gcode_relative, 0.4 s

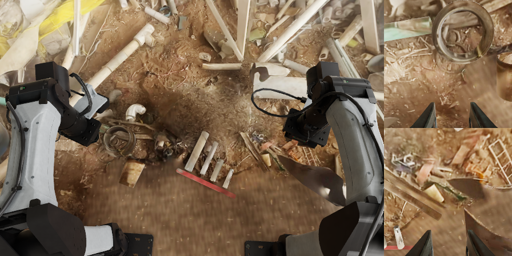R 296 -243 148, -2 1 -100, -36 -93 0, 30. L 274 310 156, 7 -1 -100, -37 -93 -2, 31. Camera 49 17 801, 38 3 -93, 6 -100 -1

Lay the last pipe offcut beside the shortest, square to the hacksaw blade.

T1 G91 G1 X0.0 Y0.0 Z0.0 A0.0 B0.0 C0.0 S30.3
T2 G91 G1 X0.3 Y5.9 Z1.2 A-0.2 B0.2 C-0.2 S32.0
